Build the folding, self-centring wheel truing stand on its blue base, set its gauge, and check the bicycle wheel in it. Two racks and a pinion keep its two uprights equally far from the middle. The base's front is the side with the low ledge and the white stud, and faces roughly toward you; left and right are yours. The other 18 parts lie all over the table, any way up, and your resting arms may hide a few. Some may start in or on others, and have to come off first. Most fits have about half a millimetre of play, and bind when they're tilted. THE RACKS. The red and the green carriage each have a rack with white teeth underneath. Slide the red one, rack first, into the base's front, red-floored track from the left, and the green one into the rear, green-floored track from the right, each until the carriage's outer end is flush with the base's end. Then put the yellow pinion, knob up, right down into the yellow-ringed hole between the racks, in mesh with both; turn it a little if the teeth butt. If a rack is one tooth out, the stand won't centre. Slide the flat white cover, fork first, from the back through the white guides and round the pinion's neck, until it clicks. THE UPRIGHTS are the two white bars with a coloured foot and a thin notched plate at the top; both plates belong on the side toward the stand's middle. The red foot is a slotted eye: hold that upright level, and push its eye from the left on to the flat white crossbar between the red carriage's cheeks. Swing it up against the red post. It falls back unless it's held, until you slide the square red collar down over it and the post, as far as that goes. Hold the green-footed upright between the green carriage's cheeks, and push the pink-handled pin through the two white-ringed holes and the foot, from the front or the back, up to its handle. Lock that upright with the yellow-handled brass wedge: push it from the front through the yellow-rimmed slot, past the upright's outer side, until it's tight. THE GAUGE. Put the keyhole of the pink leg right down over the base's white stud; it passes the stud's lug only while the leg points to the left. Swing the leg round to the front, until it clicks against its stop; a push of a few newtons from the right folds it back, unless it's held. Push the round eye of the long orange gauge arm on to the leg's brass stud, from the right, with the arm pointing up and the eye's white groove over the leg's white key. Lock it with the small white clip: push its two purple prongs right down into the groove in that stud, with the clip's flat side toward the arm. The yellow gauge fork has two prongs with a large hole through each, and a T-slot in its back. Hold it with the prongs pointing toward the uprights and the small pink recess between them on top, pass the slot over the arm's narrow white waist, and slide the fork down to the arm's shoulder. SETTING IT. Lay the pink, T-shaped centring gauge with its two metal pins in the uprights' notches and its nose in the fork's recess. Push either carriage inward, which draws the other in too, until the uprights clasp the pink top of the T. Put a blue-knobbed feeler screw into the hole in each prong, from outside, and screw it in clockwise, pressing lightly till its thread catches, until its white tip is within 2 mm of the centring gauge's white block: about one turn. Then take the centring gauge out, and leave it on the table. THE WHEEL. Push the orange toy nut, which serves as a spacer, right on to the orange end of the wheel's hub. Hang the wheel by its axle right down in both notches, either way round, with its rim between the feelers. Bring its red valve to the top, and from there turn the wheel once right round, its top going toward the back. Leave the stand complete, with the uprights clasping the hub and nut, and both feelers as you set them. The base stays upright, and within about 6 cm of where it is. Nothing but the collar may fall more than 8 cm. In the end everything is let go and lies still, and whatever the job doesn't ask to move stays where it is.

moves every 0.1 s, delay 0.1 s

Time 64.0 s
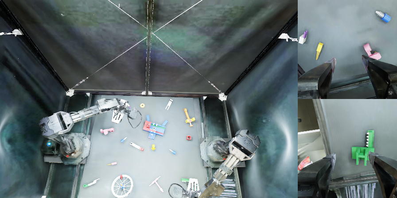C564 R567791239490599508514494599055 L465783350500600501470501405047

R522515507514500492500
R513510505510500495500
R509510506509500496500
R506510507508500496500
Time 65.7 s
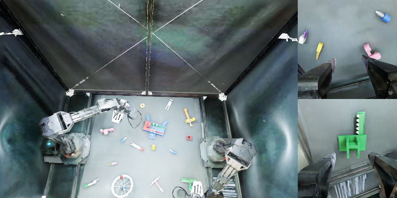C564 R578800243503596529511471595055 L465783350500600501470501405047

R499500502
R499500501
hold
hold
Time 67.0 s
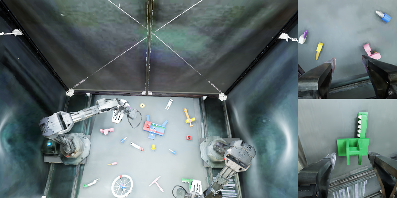C564 R579806245502596529510471595055 L465783350500600501470501405047

R502509508
R502509508
R502510509
R502508507
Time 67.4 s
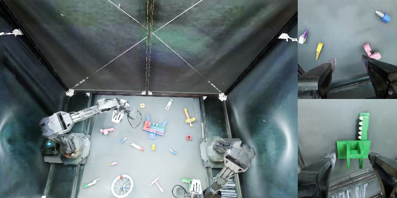C564 R579809245502596529510471595055 L465783350500600501470501405047

R502505507
R502504506
R502503506
R502503507
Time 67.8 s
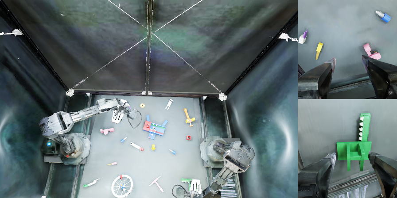C564 R579810246503596529510470595055 L465783350500600501470501405047

R501502505
R501501503
hold
hold
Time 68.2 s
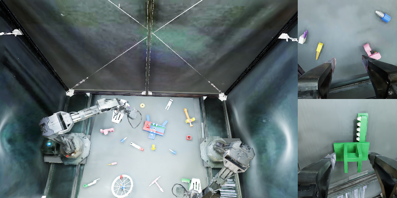C564 R579810247503595530510470595055 L465783350500600501470501405047

hold
hold
R500500500500500500460
R500500499499500500460
R500499500499500500460
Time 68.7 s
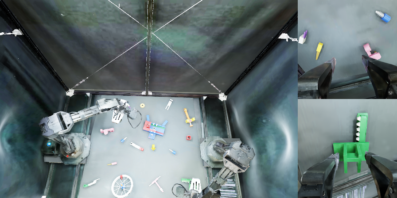C564 R579810247503595530510470595028 L465783350500600501470501405047

R500499500500500500473
R499500500500501500473
R500499500500501500473
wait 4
R500495499 L500497501504500498500
R500491499 L501494501507499495500
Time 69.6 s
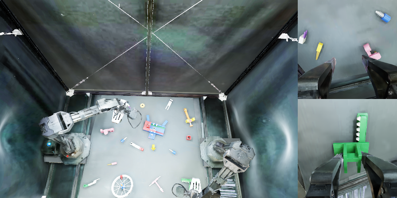C564 R579810247504595530510470595028 L464783350500600501470501405047

R499481499 L503491501512499491500
R498474498 L506489500516501488500
R496471504497500501490 L508491499518502486495
R494471510495501501490 L509494500518503486495
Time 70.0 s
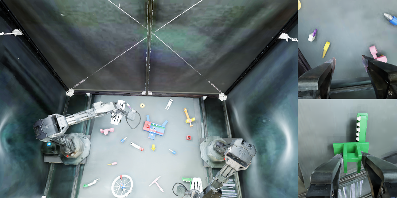C564 R580804248504595531511469595028 L465781351510598515472517405046

R492479523494502501490 L510497500515503487479
R492486534495503501490 L509500500513503488481
R493492538496503501490 L509501500511503489489
R493495538496503501490 L510504499510504489487
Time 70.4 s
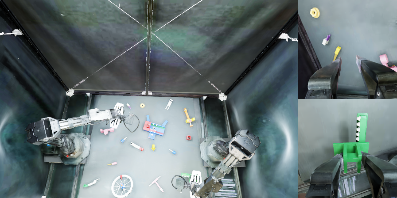C564 R577797258504597523514476596028 L468781352526591532474539411024

R494498539496502501490 L511506500509504488488
R494499539497502501490 L512506500509504488493
R493501539497502501490 L513508499507505487487
R493502540497502501490 L515511498506506487487
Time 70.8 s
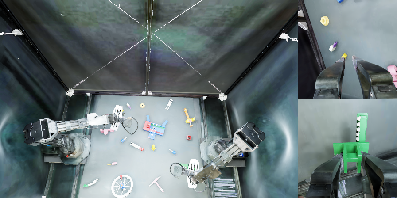C564 R575796272503598519517481597028 L471785352539583540477550417003

R493503539497502501490 L514512499505506487500
R493503539497502501490 L515515499503506487500
R493504539497502500490 L515519499500507487500
R494505538497502500490 L514521501498506488500
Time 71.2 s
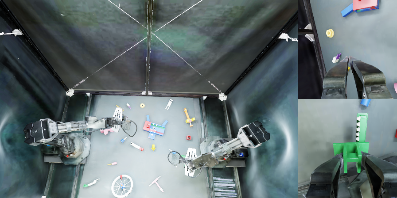C564 R572796286502599515520485597028 L477789351555573539481557420000

R494505539497503500490 L513521501496506489500
R493505539497502500490 L512522499494507490500
R493505537497502500490 L511519498493507492500
R496504523 L507514500496502493500
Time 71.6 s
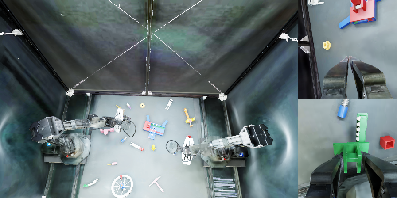C564 R570797300502599511522489597028 L482795351567568529481554418000

R495506523498502500490 L508514500494500492500
R493507529497501500490 L510516500489500491500
R492507534496503500490 L509516502489501491500
R489507536496503500490 L509516501489504492500
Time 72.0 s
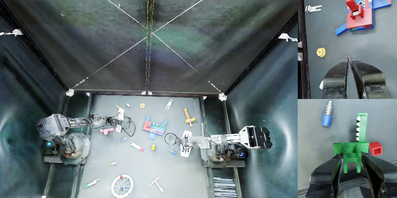C564 R569799310502600508525492597028 L485800351574564522485548414000

R484507536496502501490 L510516499487505491500
R484506531497502502490 L510512500489504492500
R482510530496503502490 L512509501489504492500
R477514529496503502490 L512509500488504493500
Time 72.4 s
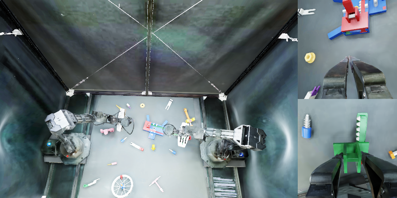C564 R566801320502600504527495596028 L487804350579560511484538409000

R477516526496503501490 L511508502489504493500
R479513519497502501490 L512509501488505492500
R480511510 L514510500485506491500
R486507504 L514512500483507490500
